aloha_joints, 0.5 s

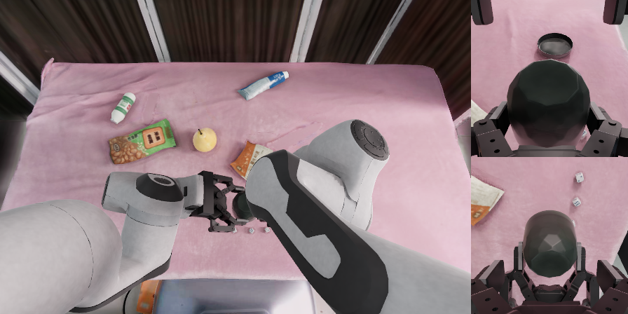R joints 6 -11 8 -151 40 138 27, 402 -90 182, -1 41 -91, -100 -3 0, 85. L joints -19 12 -2 -144 -92 131 104, 402 -48 109, 1 -81 -58, -100 -1 0, 68. Camera 232 -37 851, 38 0 -93, -3 -100 -1
[-0.333, 0.203, -0.030, -2.508, -1.605, 2.287, 1.816, 0.81, 0.102, -0.200, 0.137, -2.636, 0.694, 2.407, 0.464, 1.00]

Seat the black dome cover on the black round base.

[-0.330, 0.204, -0.031, -2.506, -1.605, 2.277, 1.815, 0.64, 0.103, -0.192, 0.143, -2.640, 0.725, 2.420, 0.462, 1.00]
